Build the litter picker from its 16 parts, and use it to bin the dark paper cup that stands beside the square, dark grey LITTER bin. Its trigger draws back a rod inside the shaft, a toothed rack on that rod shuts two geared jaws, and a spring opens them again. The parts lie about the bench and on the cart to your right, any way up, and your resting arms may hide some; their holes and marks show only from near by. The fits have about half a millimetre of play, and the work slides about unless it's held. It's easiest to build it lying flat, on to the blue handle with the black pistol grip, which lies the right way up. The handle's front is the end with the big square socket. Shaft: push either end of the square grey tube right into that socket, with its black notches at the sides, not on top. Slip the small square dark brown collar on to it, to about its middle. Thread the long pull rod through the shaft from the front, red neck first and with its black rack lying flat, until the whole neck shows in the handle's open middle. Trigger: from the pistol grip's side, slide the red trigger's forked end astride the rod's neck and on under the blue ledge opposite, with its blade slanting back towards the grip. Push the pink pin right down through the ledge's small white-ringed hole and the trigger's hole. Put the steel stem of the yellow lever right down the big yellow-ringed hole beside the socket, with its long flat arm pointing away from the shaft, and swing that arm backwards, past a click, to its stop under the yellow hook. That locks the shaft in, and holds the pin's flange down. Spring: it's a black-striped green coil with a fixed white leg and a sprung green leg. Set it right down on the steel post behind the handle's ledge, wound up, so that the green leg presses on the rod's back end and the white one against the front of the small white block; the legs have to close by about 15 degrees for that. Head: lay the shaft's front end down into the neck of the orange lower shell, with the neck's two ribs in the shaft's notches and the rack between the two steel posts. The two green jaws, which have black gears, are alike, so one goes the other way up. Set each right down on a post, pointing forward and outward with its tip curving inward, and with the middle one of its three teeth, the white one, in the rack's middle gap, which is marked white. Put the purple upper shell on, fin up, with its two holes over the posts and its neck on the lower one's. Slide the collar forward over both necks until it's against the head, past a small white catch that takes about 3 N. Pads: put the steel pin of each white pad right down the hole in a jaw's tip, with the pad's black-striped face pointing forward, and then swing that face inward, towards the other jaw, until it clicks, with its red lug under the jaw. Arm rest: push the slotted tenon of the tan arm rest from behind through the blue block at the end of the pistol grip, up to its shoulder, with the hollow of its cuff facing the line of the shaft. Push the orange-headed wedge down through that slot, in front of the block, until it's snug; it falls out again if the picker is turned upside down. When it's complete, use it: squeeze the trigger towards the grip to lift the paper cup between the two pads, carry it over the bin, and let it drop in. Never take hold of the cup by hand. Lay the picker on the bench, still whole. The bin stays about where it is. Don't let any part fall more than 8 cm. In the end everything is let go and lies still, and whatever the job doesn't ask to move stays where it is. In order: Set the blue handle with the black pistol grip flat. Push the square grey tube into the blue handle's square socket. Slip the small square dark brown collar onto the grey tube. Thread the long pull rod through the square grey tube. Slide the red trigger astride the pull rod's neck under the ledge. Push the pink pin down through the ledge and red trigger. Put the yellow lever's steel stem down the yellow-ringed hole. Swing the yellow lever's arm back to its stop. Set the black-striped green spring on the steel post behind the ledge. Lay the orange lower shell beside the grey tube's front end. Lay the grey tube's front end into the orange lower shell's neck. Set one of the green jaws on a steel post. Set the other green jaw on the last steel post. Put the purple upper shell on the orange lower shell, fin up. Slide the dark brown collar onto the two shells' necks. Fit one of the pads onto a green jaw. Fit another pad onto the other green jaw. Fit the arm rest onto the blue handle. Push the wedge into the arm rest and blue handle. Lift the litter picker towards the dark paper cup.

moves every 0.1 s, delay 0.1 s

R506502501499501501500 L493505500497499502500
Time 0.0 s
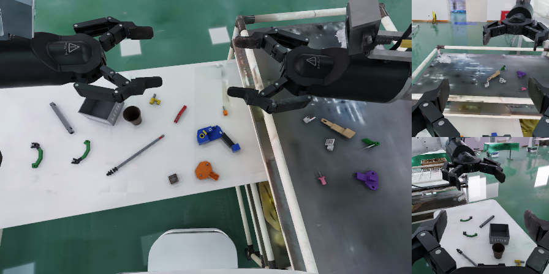C572 R509566303402511514514503599096e615561239 L487568309596515522522498403097e383555236

R512505502497503501500 L486510499494498503500
R526511504494506503500 L469522499488495507500
R537516506493509504500 L457532498482492509500
R545521506491511504500e512490473 L447538498479489512500
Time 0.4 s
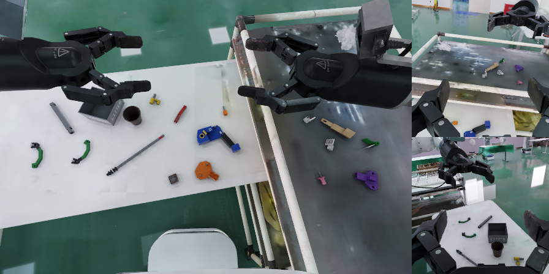C572 R516568305402509519520508598096e616561235 L479574309594524524527486405097e380551233

R548522505490512504500e513488474 L444540497478488512500
R551523507490513503500 L442540497478487512500
R550522506491513502500 L443540497478485512500e489470488
R549522505490512501500 L443540497480484512500e490470485
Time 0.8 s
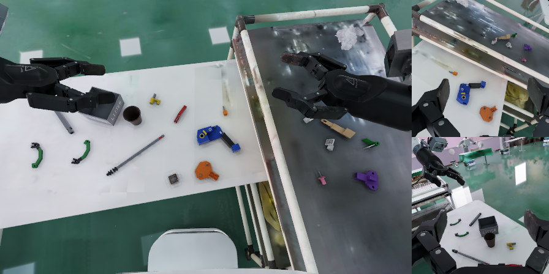C572 R535576309406506535535521591096e620558226 L457590307584546528547463420097e375540228

R549523505490512500500 L442540498481482512500
R549521506491512498500 L442539498481480512500
R549521506490511496500e511478490 L442539498482480512500
R550522506488510494500e512473494 L442539498484479512500
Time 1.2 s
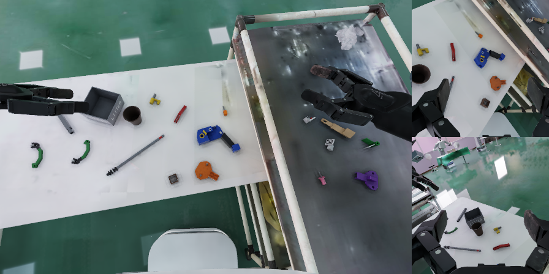C572 R554584312413512548550532581096e622554220 L435606306567567532572452449097e372530222

R551522508488510493500 L443539497485477512500
R551520508487510492500 L445537496487478511500
R551521507485510491500 L448535497488479511500
R552521507483509489500 L462525498492484508500
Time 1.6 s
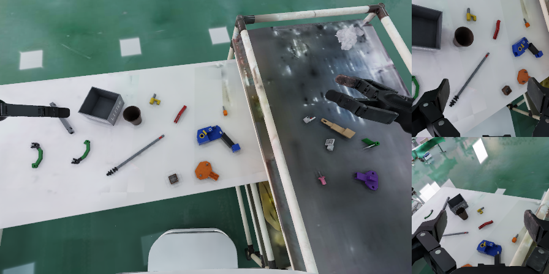C572 R573592315422529556563541566096e626544220 L413621304546582534589456486097e371526219

R552521507482509488500 L476515499496491506500
R553516510482510487500e505475509 L487508499498496503500
R553514511482511487500 L495503500
R553511513482512487500
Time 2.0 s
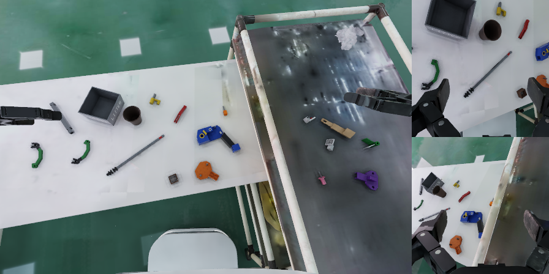C572 R593603316437557553577546543096e628535223 L404627304536587533593462500097e371525218

R550510513481513487500
R544509515482513488500
R540506516484512489500
R526503514489509492500
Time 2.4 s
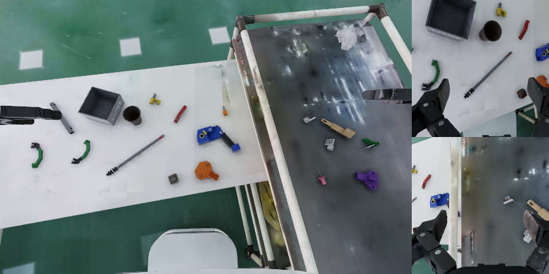C572 R614611318459581542591540512096e627532234 L404627304536587533593462500097e371525218

R513499512494506495500e495487521
R505500506497502498500e498491508
R503498504
R500497504
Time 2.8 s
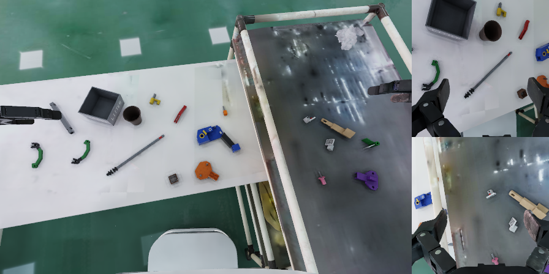C572 R620612321467587537594535502096e625528243 L404627304536587533593462500097e371525218

R500499502
hold
hold
hold
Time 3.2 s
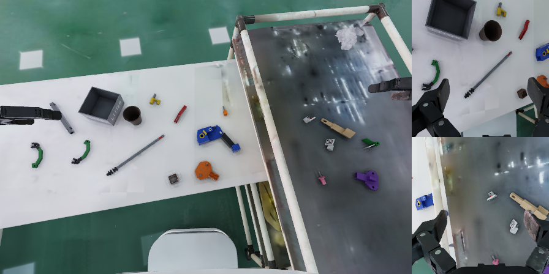C572 R619612322467587538594535502096e624527244 L404627304536587533593462500097e371525218

hold
R494504501501499499500
R488507503501497499500
R475516503501493499500
R465521506501491499500
R453526506501488499460
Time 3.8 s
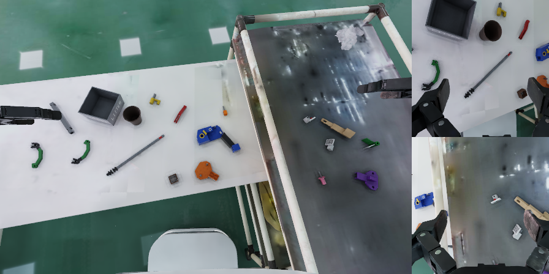C572 R612615324466586537594533509096e625531242 L404627304536587533593462500097e371525218

R450529506501487498460
R444529504500485497463e495509509
R442529502499484497483e492508517
R439526501497483497493
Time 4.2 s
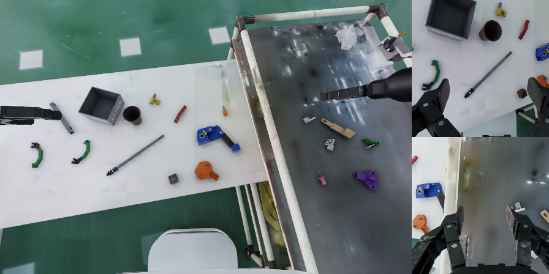C572 R593627326463588531592529527054e623536244 L404627304536587533593462500097e371525218

R438525500496483497500
R437524494495483496500
R439523491494484496500
R444521488494485495500
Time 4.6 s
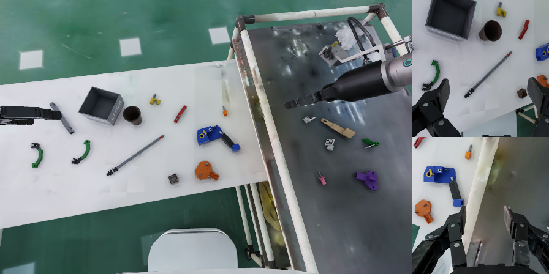C572 R570637324463591517585527545050e616540255 L404627304536587533593462500097e371525218

R446520487495486495500
R448522485497486495500
R451525483498487495500
R456536483500489496500e480514514
